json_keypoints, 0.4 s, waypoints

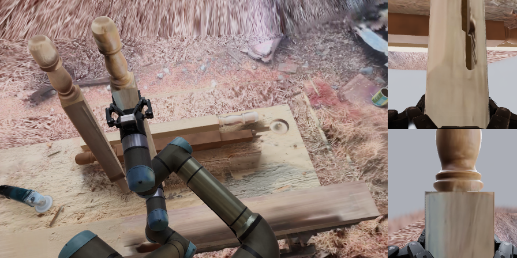R 690 149 699, 100 7 5, 7 -100 -1, 77. L 686 152 239, 97 7 -25, -7 100 1, 77. Camera 0 -1 1483, 55 -4 -83, -16 -99 -5
{"right": {"points": [570.9, 140.3, 692.8, 686.9, 197.1, 699.4, 693.9, 100.8, 698.5]}, "left": {"points": [570.1, 143.6, 268.1, 682.5, 200.5, 238.9, 689.6, 104.2, 238.1]}}

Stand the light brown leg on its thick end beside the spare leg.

{"right": {"points": [571.2, 141.8, 691.6, 688.6, 179.1, 697.9, 692.8, 122.5, 697.7]}, "left": {"points": [569.3, 141.4, 268.2, 683.2, 178.3, 238.9, 687.5, 122.0, 238.7]}}
